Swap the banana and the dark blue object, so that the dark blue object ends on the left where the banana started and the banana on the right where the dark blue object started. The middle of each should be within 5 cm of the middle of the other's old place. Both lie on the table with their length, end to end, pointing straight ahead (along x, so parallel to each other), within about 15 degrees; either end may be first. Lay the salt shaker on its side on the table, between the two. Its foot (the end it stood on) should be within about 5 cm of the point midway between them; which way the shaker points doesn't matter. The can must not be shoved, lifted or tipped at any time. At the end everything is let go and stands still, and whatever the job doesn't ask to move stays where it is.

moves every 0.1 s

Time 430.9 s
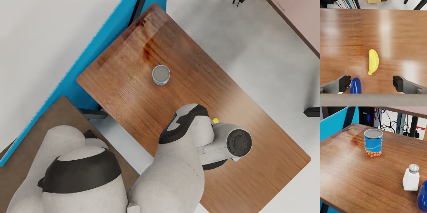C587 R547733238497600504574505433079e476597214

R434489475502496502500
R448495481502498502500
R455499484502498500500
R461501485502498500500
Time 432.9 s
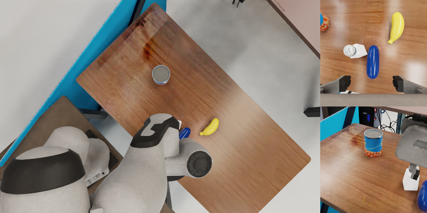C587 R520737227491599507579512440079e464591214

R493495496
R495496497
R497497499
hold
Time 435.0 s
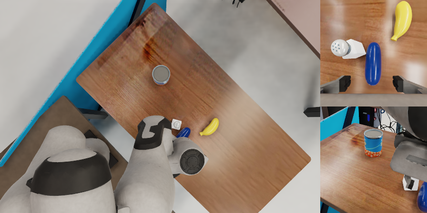C587 R518746228493600507579510439079e474596213

R505533503
R506521502500501501495
R505512501500501500495
R505505500499501500493
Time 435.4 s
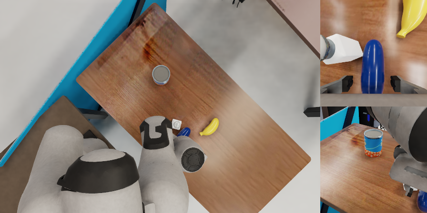C587 R519753229491599508578512439070e482601212

R505501499499500499493
R504500499499500499495
R504500499499500500493
R503500499499500500493
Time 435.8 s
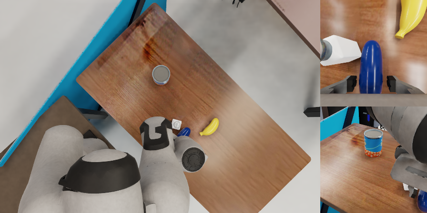C587 R520753229492599507578511439051e482601212

R502501500499500500493
R500501500500500500493
R499501501500500501493
R499501501500499501493
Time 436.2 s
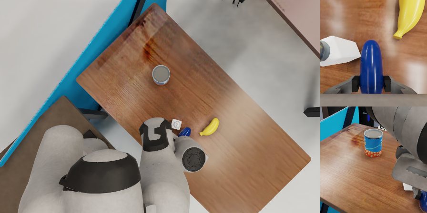C587 R520753228492599507578510438041e482601212

R499501501500500501495
R499501501500500501495
R499493501500500501506
R499486501
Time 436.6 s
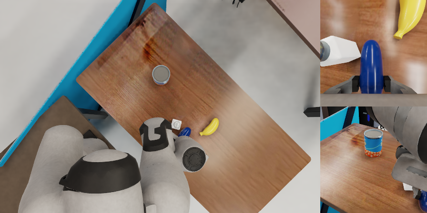C587 R520753228492599507578511439041e482600212

R499473501
R499460500
R500455497
R499454493
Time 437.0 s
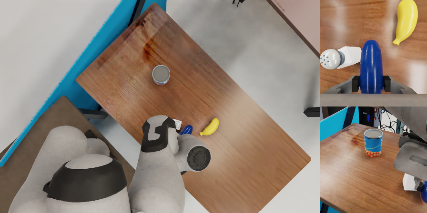C587 R522747231490599508578513438041e477597211

R495465491
R491477492
R489486493
R489491494
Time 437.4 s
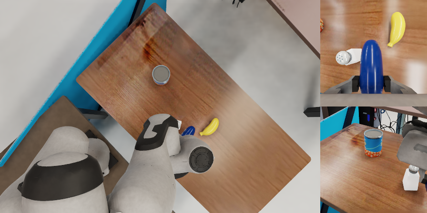C587 R522741230491599507578511438041e470594212

R490492494
R491492494
R493492494
R495492495
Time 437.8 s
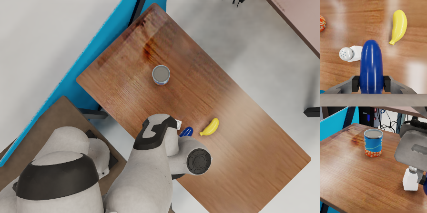C587 R520740229491599507578512439041e468593212

R498494497
R499497499
hold
R501502501
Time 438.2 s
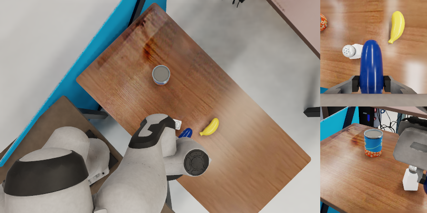C587 R519739228492599506578510439041e465591214

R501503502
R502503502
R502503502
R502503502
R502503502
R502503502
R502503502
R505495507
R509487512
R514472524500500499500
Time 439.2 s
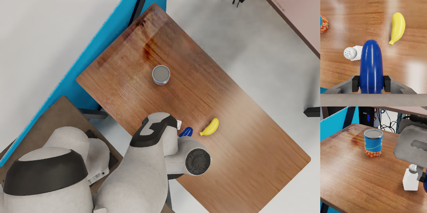C587 R520738229491599507578511438041e465591214

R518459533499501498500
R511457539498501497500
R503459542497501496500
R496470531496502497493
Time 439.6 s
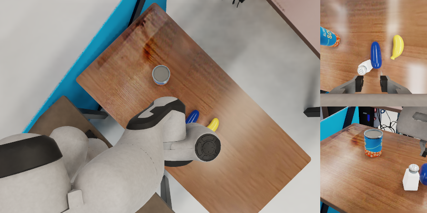C587 R525729243492599509578512439032e459589219

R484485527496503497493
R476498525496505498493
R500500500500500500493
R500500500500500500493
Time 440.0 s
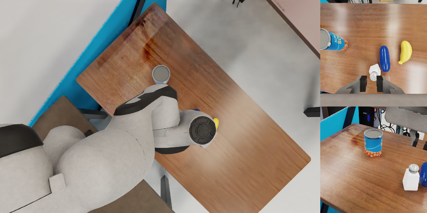C587 R521727250492599508578511439012e455588223

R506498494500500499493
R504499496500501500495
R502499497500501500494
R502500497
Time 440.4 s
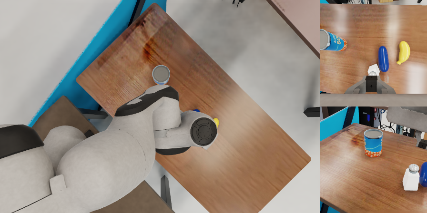C587 R522727250492599508578511439002e455588223

R502500497
R502500497500501500495
R502500497500500500495
R502500497
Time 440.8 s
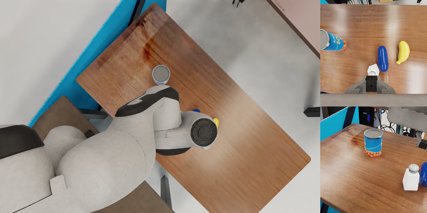C587 R522727249492599508578511439000e455588222

R501500498
hold
R500500499500500500506
hold
R506507499494499502540
R512514499489498504540
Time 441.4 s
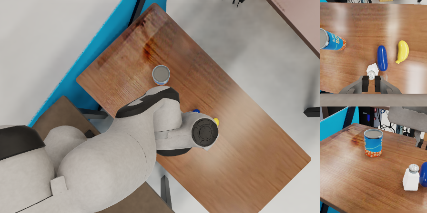C587 R523727248491599505579510439022e456589222

R517519499485499505540
R519522502485500505540
R518523505487500505532
R515519507489500504517
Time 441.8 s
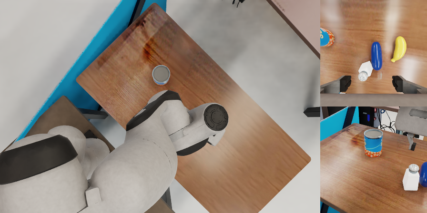C587 R527731247487599492580506440077e465591219

R512515507491500502500
R510512506491500501500
R509509504491500500500
R509508504491499500500
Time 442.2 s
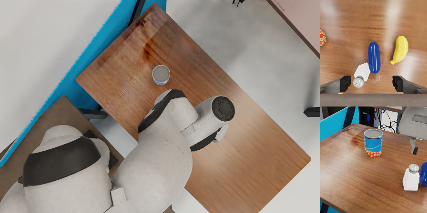C587 R530735247482597484580505440077e473595218

R509508504492499499500
R508508505493499499500
R506506505494500498500
R505504504495500498500
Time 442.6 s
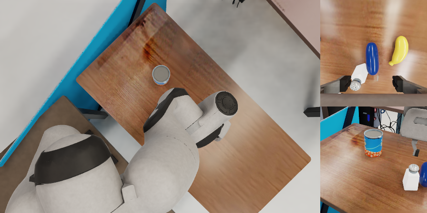C587 R531737247481596480580504441077e476597219

R504502504496500498500
R503501503497500497500
R502501503497500497500
R502501504497500497500
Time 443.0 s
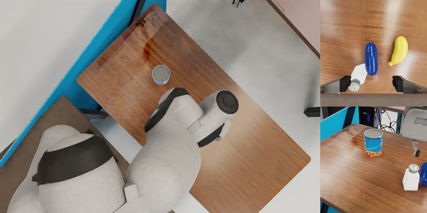C587 R532737247481596478581503441077e477597219

R501501504498501497500
R501501504
R501501502
hold
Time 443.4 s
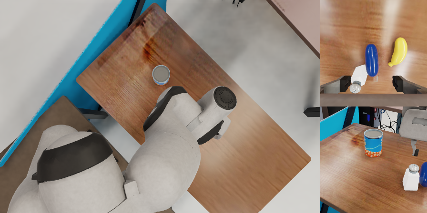C587 R532737248482596476580500440077e477598220

hold
hold
hold
hold
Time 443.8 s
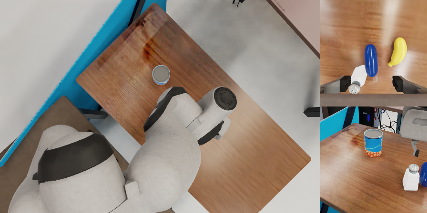C587 R532737248483596477580500440077e477598220

hold
hold
R501510502500498500495
R503521505500497500495
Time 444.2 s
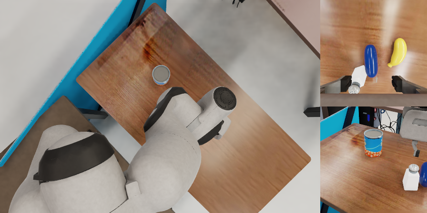C587 R532738248484596477581499441071e479599220

R503535506500496501493
R503546507500496501500
R503541506500497502495
R502536503
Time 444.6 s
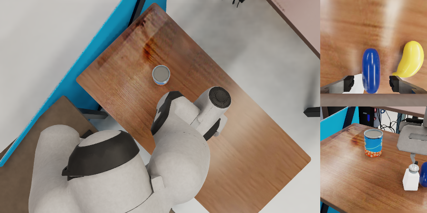C587 R532749249484596476583500444065e487604220

R502529500
R503516500
R503507500
R503500501500500499495
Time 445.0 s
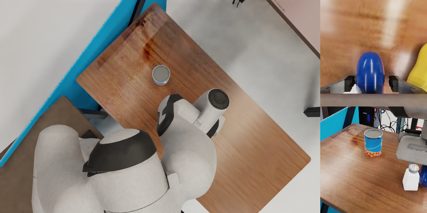C587 R532756249482596476583502445064e492609220

R503496502500500498495
R503496501500500498493
R502496501499500499493
R501496499499500499493
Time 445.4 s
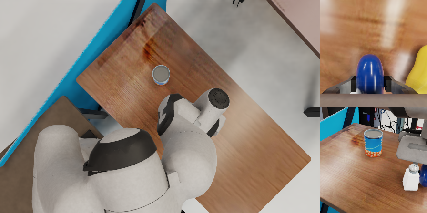C587 R533756250483596477583501444044e492609221

R500496499499500500493
R499497498499500500493
R499497498499500500493
R499497498499500500493
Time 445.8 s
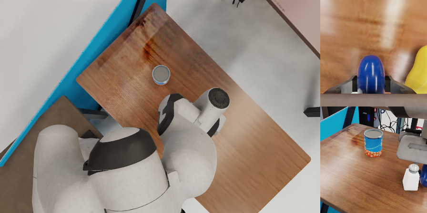C587 R533756250484596476583501444040e492609221

R499497498499500500495
R499497499499500500495
R498487499500500500506
R498478499
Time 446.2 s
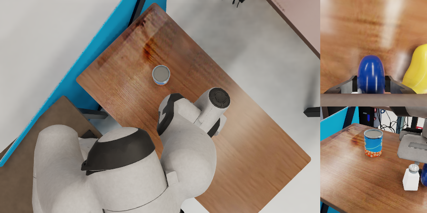C587 R534755249484596476583500444040e492609221

R497462500
R495448501
R493447501
R492451499502499502500
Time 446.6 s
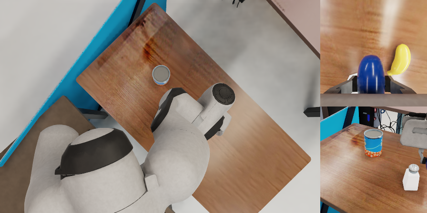C587 R535742250486595474583497444040e483602221

R491469498502499503500
R490485498503500503500
R490497499504500504500
R491503500505500505500
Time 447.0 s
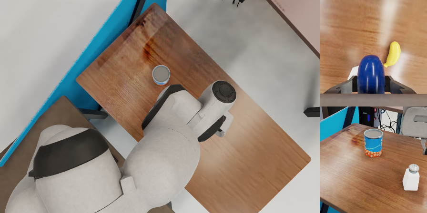C587 R534735249487595472583495445040e476597221

R493504501505500505500
R495503502505500504500
R497502503504500503500
R498502503503500502500
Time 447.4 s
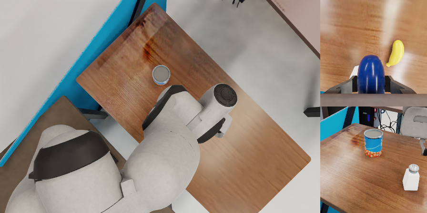C587 R533736249484595475583499444040e476597220

R499502503
R499502502
R500502502
R500502501
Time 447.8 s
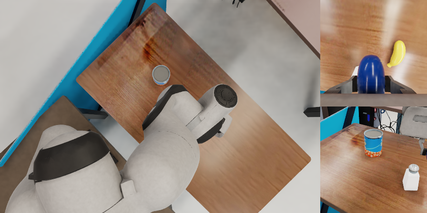C587 R533736249483596476583500444040e476597220

R501502501
hold
hold
hold
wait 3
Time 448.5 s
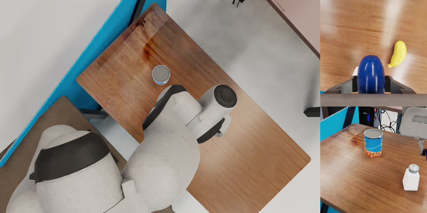C587 R532736249483596476583501444040e476597220

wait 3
R494493502
R487486505
R472473509499502499500
R458461512499503499500
R449456510497503498500
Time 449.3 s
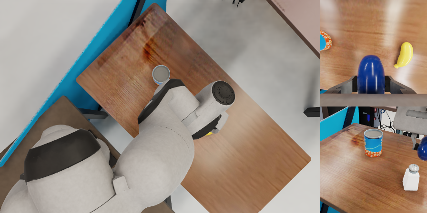C587 R527733255480596480581505441040e472595222

R445456505496502497500
R445460502495501497500
R458470496495500497500
R459476497495501497500
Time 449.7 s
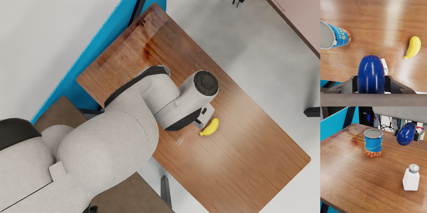C587 R514724259481596480579503439040e455589225

R457481500496502498500
R452482503497502499500
R461485500497501498500
R460487500497501497500
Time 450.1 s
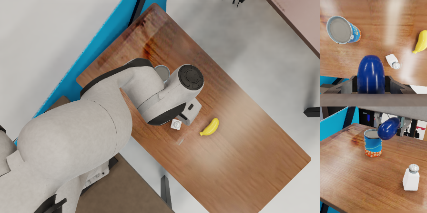C587 R504721263479596480577504436040e444587227

R457489501497502497500
R451491503497502497500
R460492500496501497500
R460497499496502497500
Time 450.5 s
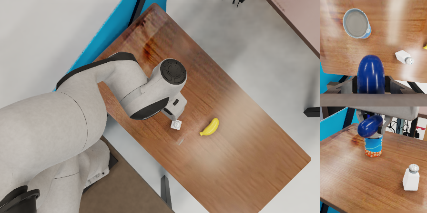C587 R493720266478596481576505436040e435587228

R460503500496504496500
R455508502496505497500
R465507500496504496500
R470515499497504496500
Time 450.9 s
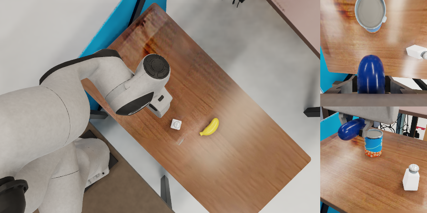C587 R482723269477595480575504434040e431587228

R474523498497505495500
R473532499498505496500
R476528499498504498500
R479535500498504500500
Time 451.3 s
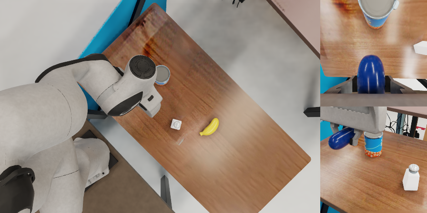C587 R476729270480596480573501431040e435587230

R483541500498505501500
R486546500498504500500
R486540500499504502500
R487539500500504504500
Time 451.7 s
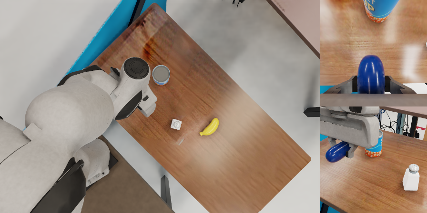C587 R473739270482596479571498430040e450589232

R491534499500503504500
R496529500
R497525502
R496521503
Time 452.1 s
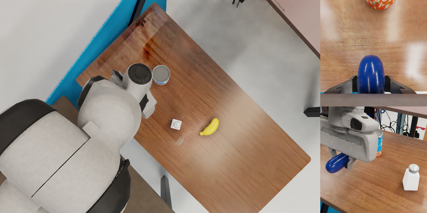C587 R471748270478596481569502427040e467595235

R497515503
R497512502
R498511501
R499511500
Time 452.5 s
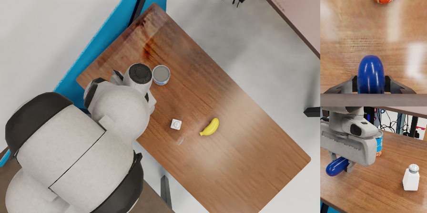C587 R471751270477596481569502427040e472598237

R499512500
R499513500
R498511500
R498508501
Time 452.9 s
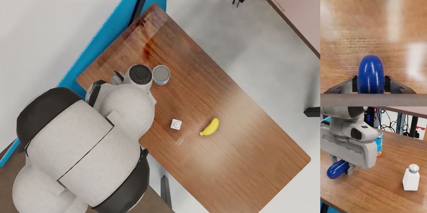C587 R471754270477596481569502427040e474600239

R498505501
R499503501
R499502500
R499502500
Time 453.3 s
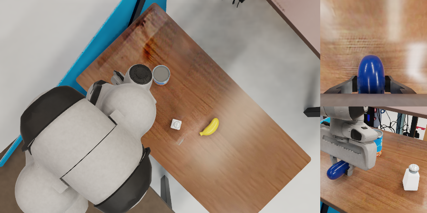C587 R471754270478596481569501427040e475600239

R499502500
R499502500499500499527
R500501500500500499527
R500501500500500500518
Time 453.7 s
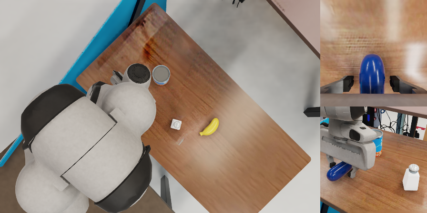C587 R471755270479596480569500428067e475600240

hold
hold
hold
hold
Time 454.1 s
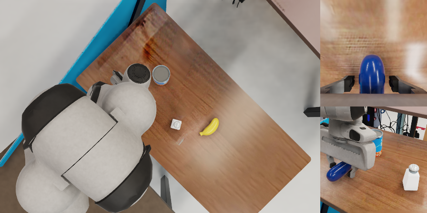C587 R471755270479596480569500428064e475600240

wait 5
R500489500
R500478500
R501461499500492500514
R504447496499485499514
